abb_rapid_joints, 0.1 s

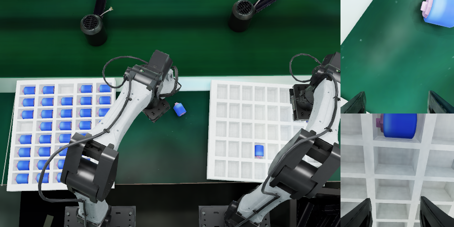R joints -31 113 89 -67 0 58, 317 -388 86, -1 1 -100, -100 -3 1, 48. L joints -25 110 84 -63 0 22, 328 48 83, 2 -1 -100, -73 -68 -1, 60. Camera 49 -9 1060, 26 0 -97, -1 -100 0
T_ROB_R: MoveAbsJ [-31.0,113.3,89.4,-67.0,-0.4,57.7], vmax, fine, tool0;
T_ROB_R: g_MoveTo 48.1;
T_ROB_L: MoveAbsJ [-25.1,109.6,84.2,-63.1,-0.1,22.0], vmax, fine, tool0;
T_ROB_L: g_MoveTo 59.7;

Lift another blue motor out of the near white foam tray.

T_ROB_R: MoveAbsJ [-36.7,117.2,95.9,-68.2,-0.2,55.1], vmax, fine, tool0;
T_ROB_R: g_MoveTo 47.5;
T_ROB_L: MoveAbsJ [-30.2,116.3,92.6,-66.2,-0.4,21.9], vmax, fine, tool0;
T_ROB_L: g_MoveTo 59.5;
